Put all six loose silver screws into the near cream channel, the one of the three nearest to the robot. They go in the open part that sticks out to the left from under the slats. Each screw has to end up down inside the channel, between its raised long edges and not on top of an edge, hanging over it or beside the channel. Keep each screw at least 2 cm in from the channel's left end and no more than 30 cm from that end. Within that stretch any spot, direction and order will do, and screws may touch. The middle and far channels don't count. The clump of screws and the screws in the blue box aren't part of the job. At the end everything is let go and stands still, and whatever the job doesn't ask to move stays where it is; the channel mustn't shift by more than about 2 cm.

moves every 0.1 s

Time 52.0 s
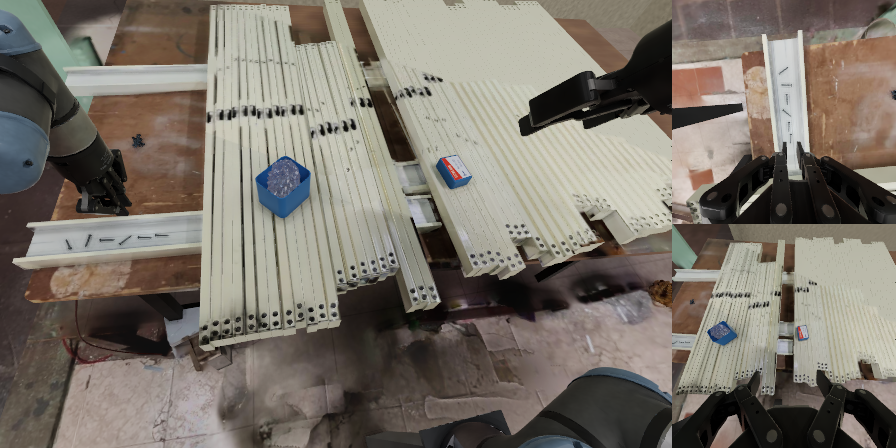C557 R570566329491589545598499522087 L411639336500600500495500600019

hold
hold
hold
hold
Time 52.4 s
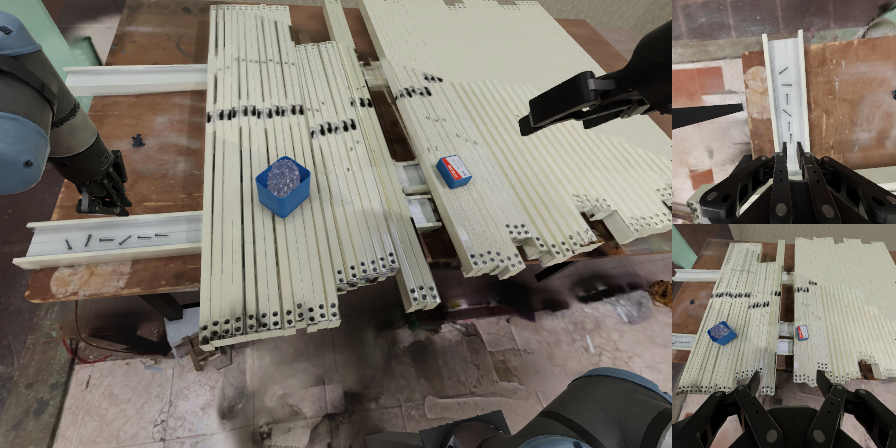C557 R570566329491589545598499522087 L411639336500600500495500600019

hold
hold
hold
hold
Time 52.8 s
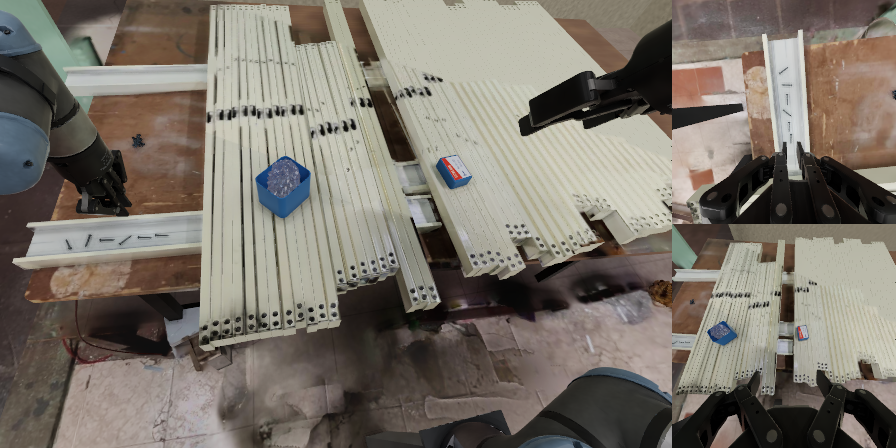C557 R570566329491589545598499522087 L411639336500600500495500600019

hold
hold
hold
hold
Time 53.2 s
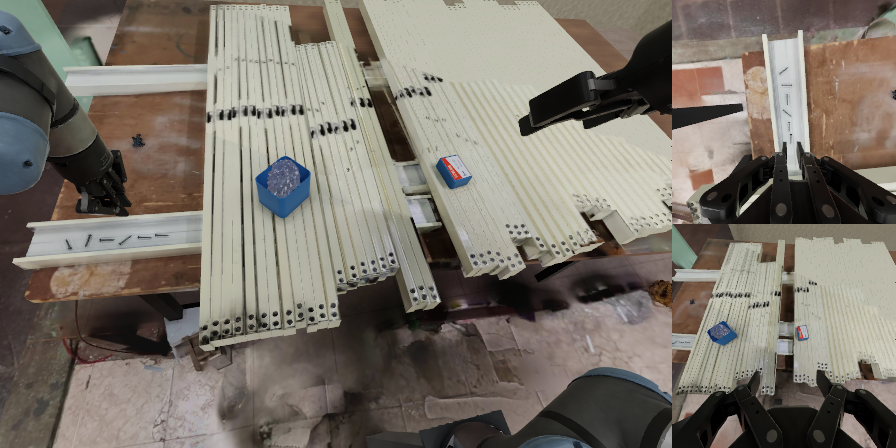C557 R570566329491589545598499522087 L411639336500600500495500600019

done
